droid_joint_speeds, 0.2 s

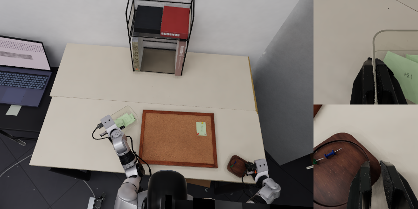R joints 0 -56 -28 41 20 7 67, 228 -410 32, 74 26 -62, 30 -95 -3, 14. L joints -48 0 37 -7 9 77 21, 364 301 68, 58 50 -64, 65 -76 -1, 2. Camera -21 45 1098, 46 1 -89, 6 -100 2

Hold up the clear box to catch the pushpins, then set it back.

[0.03, -0.21, 0.00, -0.34, 0.09, 0.18, 0.25, 1.00, -0.02, 0.18, -0.33, -0.45, -0.04, 0.66, -0.31, 1.00]
